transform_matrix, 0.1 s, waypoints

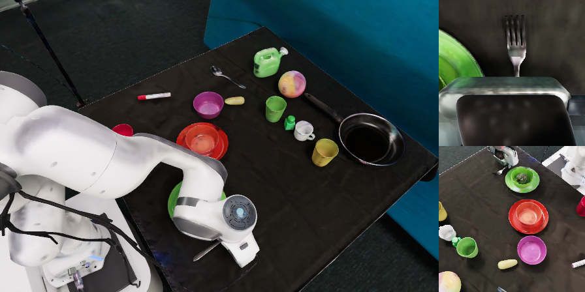R 366 -268 49, -1 13 -99, -2 -99 -13, 57. Camera 230 -435 860, 31 44 -84, 82 -57 0
matrix: 1.000 -0.025 -0.006 0.366 -0.024 -0.991 0.130 -0.268 -0.009 -0.130 -0.991 0.049; gripper: 0.057

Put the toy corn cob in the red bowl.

matrix: 0.996 -0.095 0.005 0.399 -0.095 -0.991 0.095 -0.217 -0.004 -0.095 -0.995 0.093; gripper: 0.058
